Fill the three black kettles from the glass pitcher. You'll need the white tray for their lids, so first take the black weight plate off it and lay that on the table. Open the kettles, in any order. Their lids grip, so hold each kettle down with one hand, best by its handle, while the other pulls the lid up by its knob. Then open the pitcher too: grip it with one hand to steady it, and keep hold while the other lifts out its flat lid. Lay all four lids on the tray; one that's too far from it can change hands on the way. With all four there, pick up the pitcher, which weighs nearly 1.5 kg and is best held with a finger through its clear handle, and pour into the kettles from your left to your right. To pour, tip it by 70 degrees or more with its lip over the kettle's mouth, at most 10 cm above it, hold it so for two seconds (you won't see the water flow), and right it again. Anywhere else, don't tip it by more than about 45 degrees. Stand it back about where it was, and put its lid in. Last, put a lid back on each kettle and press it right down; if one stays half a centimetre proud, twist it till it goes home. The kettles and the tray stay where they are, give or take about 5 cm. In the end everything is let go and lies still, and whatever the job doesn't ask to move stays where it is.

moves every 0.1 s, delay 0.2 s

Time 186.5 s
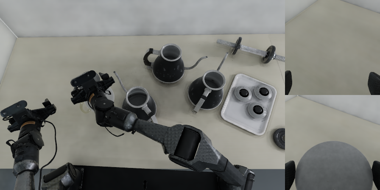C567 R443668335457553573586498552098 L391673312461557572588499548098

R501496499
R501491499
R503480495
R506468492
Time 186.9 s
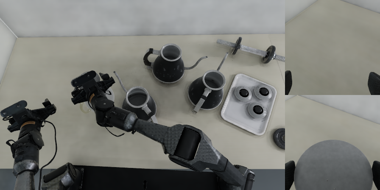C567 R443669335457553573585498552098 L391673312461557572588499548098

R508463490
R508463489
R505475490
R502485493
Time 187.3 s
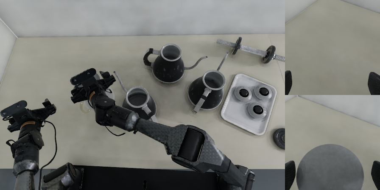C567 R445661334457553573586498551098 L391673312461557572588499548098

R501492495
R501494496
R501494496
R501494496
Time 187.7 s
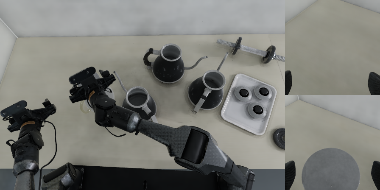C567 R445659333457553573586498552098 L391673312461557572588499548098

R500493497
R500494498
R500495499
R500498500
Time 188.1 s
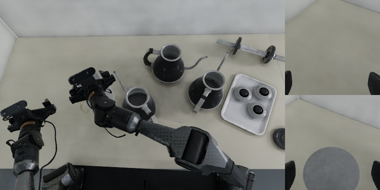C567 R445658332457553573586498551098 L391673312461557572588499548098

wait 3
R505499501499501500500
R510498502
R523496503498503500500
R535497504497505499500
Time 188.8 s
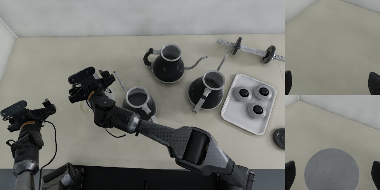C567 R447656331457553573586499551098 L391673312461557572588499548098

R543499507496507499500
R546499508496507499500
R546500508496507499500
R546502507497507499500
